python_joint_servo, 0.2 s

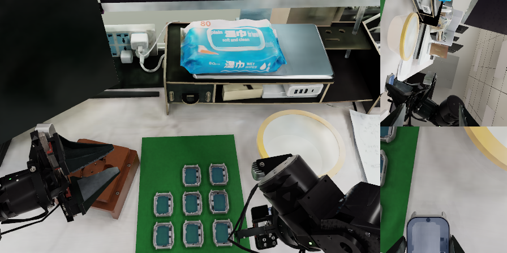R joints 38 84 48 -32 12 28, 265 -134 60, 40 6 -92, 15 -99 0, 36. L joints -5 81 31 40 61 -90, 322 127 184, 40 -91 -9, 22 0 98, 48. Camera 72 19 604, 59 -3 -80, -5 -100 0
right.servo_j([0.672, 1.460, 0.835, -0.562, 0.211, 0.490])
right.gripper.move(0.036)
left.servo_j([-0.085, 1.419, 0.538, 0.698, 1.068, -1.575])
left.gripper.move(0.048)

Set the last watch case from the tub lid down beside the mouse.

right.servo_j([0.710, 1.504, 0.803, -0.511, 0.265, 0.602])
right.gripper.move(0.025)
